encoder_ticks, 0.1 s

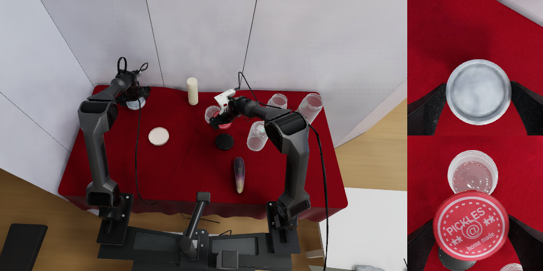R joints 26 119 -73 -1 28 -6, 403 -86 83, 32 21 -92, 57 -82 1, 91. L joints -1 130 -97 14 48 -39, 500 332 77, 25 15 -96, 50 -87 0, 88. Camera -195 -33 976, 50 3 -87, 5 -100 0
2346,3397,1213,2036,2363,1982,91,2039,3531,942,2208,2598,1601,88

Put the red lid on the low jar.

2335,3462,1155,2067,2324,1944,79,2039,3531,942,2208,2598,1601,75
